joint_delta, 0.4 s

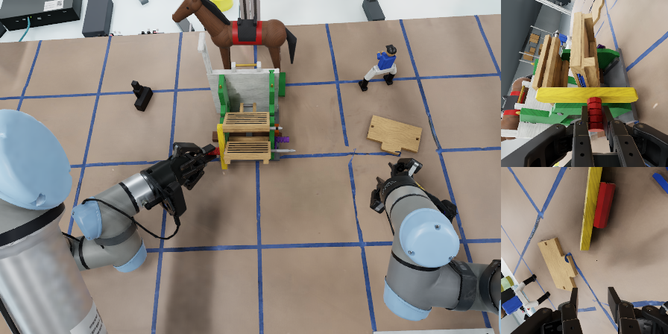R joints 84 -72 152 -212 -95 119, 462 -312 70, 65 -16 -74, -56 55 -62, 39. L joints -80 -135 -136 59 33 99, 529 110 90, 61 -73 -30, -43 2 -90, 20. Camera 175 -20 791, 40 4 -91, -2 -100 -5

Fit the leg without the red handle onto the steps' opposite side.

R489489531505398561501 L500500500500500500480
